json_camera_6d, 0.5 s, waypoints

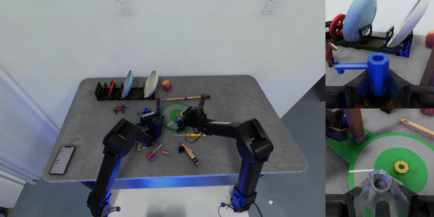R 99 74 956, -52 -3 85, 73 -53 43, 31. L -99 26 980, -35 -59 73, 93 -27 24, 28. Camera 832, 1 -63 -78
{"right": {"position": [0.099, 0.074, 0.956], "rotation": [-0.436, -0.850, -0.296, 0.731, -0.527, 0.434], "gripper": 0.031}, "left": {"position": [-0.099, 0.026, 0.980], "rotation": [-0.056, -0.761, -0.646, 0.934, -0.269, 0.236], "gripper": 0.028}}

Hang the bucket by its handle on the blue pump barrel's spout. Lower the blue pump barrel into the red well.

{"right": {"position": [0.099, 0.074, 0.956], "rotation": [-0.437, -0.850, -0.295, 0.731, -0.526, 0.434], "gripper": 0.000}, "left": {"position": [-0.098, 0.027, 0.979], "rotation": [-0.058, -0.760, -0.647, 0.933, -0.272, 0.236], "gripper": 0.040}}
